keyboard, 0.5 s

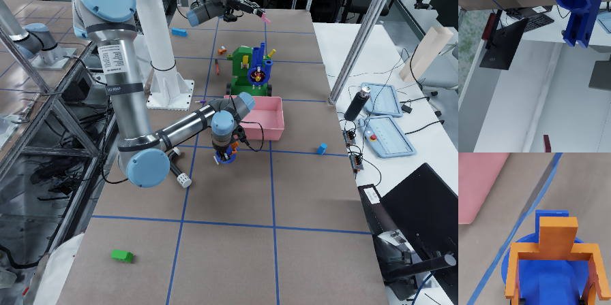R -43 898 623, -7 97 24, 45 25 -86, 49. L 141 506 1109, 75 12 -65, 59 31 74, 14. Camera 1012, 0 82 57, 100 0 0

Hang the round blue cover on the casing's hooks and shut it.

R> d15 r7 s17 i6 e15 j4 x40 L> x14
